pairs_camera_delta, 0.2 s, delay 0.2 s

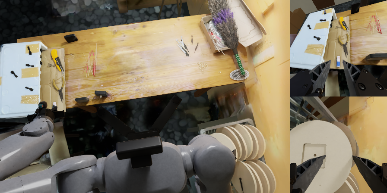R 466 305 1066, 70 -43 57, 49 -29 -82, 71. L -444 53 894, -29 -37 88, 96 -12 27, 31. Camera 1287, 0 -19 -98

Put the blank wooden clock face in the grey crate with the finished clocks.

R: position x=+1 y=-1 z=+10 rotation rx=+0.3 ry=+0.4 rz=-0.1 grip=+11 | L: position x=+0 y=+0 z=+0 rotation rx=+0.1 ry=+0.0 rz=+0.0 grip=+1
